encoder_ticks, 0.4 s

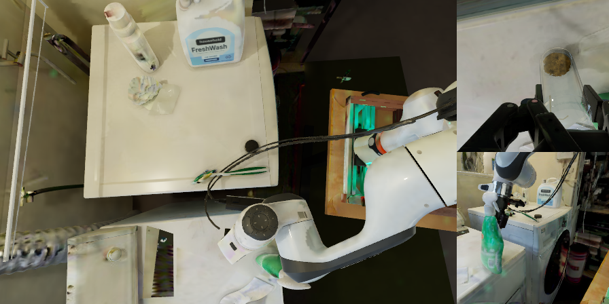R joints 32 19 3 -109 21 138 -70, 521 413 73, -2 28 -96, -100 -1 2, 48. Camera 598 254 836, 2 -17 -99, -99 -13 0
2410,2264,2083,812,2283,3616,1249,48

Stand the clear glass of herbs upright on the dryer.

2410,2264,2083,811,2283,3619,1249,14
